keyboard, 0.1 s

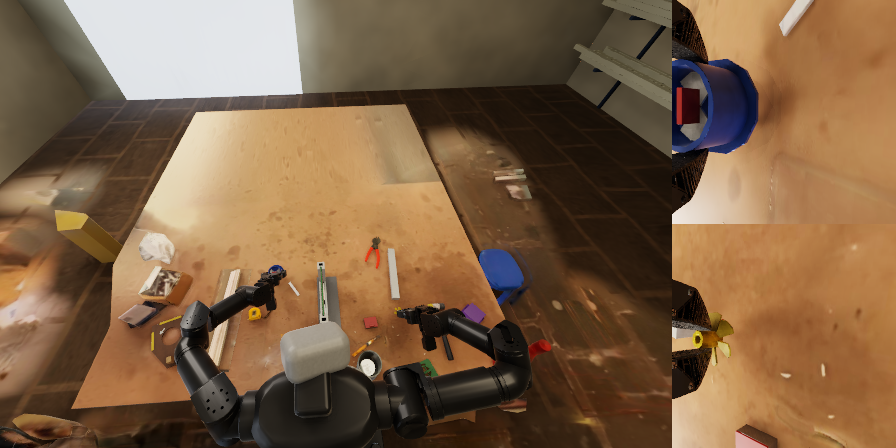R 306 1241 456, -24 87 44, -95 -13 -27, 15. L -335 1254 679, -6 72 70, -99 3 -12, 70. Camera 1307, 0 78 63, 100 1 0

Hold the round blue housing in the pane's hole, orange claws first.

R> a12 r1 w3 k1 j3 x15 L> d9 r3 s7 k4 q3 l5 x13
